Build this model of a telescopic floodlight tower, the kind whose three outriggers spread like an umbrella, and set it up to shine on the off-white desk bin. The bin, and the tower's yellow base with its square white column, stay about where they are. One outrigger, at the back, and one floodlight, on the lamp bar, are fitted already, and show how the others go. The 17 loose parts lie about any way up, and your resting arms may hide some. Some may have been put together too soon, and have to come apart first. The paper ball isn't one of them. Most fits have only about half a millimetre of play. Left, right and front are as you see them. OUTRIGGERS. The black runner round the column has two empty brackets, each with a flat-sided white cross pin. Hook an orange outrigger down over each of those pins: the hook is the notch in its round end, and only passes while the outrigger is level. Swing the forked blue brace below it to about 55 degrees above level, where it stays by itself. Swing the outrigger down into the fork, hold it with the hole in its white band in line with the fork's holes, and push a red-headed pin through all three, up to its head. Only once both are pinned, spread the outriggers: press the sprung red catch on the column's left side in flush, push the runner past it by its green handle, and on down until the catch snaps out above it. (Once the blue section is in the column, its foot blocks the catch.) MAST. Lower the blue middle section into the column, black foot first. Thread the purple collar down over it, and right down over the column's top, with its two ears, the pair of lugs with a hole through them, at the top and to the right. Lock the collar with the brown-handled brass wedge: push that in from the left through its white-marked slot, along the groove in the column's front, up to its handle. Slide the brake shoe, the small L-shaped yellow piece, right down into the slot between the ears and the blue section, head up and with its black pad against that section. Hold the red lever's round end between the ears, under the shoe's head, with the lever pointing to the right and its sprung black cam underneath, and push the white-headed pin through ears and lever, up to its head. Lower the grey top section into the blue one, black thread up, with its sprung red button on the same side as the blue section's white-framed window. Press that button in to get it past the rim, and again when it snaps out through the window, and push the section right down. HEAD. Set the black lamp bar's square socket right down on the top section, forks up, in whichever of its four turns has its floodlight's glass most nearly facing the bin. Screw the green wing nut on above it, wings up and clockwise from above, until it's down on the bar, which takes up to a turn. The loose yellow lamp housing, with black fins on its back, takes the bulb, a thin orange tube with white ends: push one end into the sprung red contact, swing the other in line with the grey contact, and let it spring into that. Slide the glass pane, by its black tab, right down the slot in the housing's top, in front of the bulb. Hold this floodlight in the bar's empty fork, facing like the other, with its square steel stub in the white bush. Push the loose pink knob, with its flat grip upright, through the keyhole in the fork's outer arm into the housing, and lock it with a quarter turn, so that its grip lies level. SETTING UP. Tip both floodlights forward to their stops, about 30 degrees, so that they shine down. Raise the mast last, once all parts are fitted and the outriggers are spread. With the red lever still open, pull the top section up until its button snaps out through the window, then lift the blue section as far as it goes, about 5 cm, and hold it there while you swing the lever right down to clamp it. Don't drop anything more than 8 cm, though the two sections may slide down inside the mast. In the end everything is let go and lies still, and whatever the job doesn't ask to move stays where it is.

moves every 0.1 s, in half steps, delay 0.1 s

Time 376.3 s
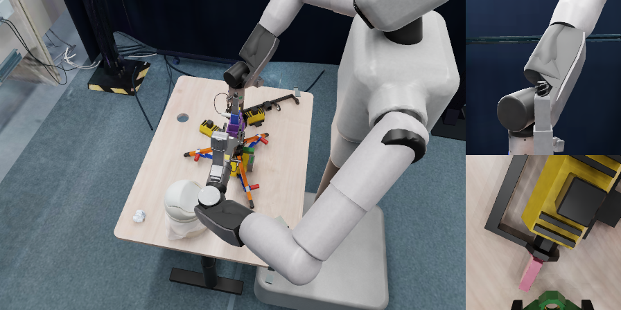C553 R506772490499600500575501434047e552647518 L502712439520500598598501480040e534672321

R502516498
R500512498
R500506498
hold
